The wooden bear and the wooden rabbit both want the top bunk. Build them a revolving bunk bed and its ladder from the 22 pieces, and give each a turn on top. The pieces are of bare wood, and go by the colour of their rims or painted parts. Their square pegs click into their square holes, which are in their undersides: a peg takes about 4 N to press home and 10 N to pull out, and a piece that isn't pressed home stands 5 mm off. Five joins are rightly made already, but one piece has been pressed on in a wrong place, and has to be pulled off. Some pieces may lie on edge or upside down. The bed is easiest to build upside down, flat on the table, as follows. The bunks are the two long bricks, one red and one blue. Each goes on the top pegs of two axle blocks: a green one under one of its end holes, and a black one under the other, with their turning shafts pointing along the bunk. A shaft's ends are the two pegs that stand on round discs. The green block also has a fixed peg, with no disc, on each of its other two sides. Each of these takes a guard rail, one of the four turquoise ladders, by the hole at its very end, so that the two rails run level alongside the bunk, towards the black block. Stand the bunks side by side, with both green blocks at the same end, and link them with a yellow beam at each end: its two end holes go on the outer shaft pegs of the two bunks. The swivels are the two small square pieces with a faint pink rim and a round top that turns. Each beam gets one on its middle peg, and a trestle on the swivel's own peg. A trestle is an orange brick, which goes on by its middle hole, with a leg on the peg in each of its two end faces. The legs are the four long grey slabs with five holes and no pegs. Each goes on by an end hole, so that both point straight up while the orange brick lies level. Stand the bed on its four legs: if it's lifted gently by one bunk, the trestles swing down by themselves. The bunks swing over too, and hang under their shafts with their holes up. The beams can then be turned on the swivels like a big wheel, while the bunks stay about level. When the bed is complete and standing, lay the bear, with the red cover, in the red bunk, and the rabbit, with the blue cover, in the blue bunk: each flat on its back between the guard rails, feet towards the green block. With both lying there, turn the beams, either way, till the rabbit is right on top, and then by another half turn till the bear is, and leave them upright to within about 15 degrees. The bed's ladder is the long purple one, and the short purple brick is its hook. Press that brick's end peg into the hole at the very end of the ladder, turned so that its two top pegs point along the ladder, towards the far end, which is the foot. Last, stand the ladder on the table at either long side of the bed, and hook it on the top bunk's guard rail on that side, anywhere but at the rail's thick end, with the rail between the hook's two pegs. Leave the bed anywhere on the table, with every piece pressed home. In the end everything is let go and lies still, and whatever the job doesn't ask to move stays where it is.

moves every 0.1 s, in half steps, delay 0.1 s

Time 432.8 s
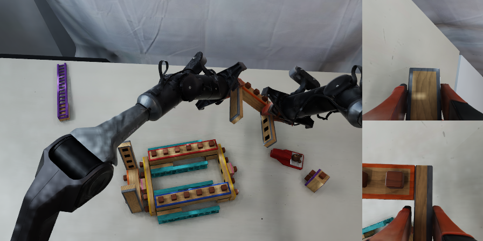C556 R561661363458583537580553473016 L539648374567556549558420514031

R500502500 L500500500
R500500500
R500500500500500500515
R498500500500500500515
R500500502500502500511
L502506494
L504508492
